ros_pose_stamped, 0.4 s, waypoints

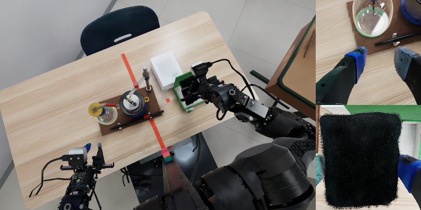R 262 -198 181, 48 7 -88, 1 -100 -7, 71. L 210 221 190, 73 -28 -62, -36 -93 0, 31. Camera 144 1 770, 18 -8 -98, -41 -91 0
right_pose: {position: {x: 0.2615, y: -0.1984, z: 0.1811}, orientation: {x: -0.969, y: 0.002, z: -0.246, w: 0.035}}
right_gripper: {position: 0.0706}
left_pose: {position: {x: 0.2096, y: 0.2207, z: 0.1904}, orientation: {x: 0.885, y: -0.166, z: 0.428, w: 0.080}}
left_gripper: {position: 0.0311}

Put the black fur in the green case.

right_pose: {position: {x: 0.2604, y: -0.2332, z: 0.0789}, orientation: {x: -0.964, y: 0.010, z: -0.265, w: 0.000}}
right_gripper: {position: 0.0644}
left_pose: {position: {x: 0.2097, y: 0.2210, z: 0.1906}, orientation: {x: 0.885, y: -0.166, z: 0.428, w: 0.080}}
left_gripper: {position: 0.0321}
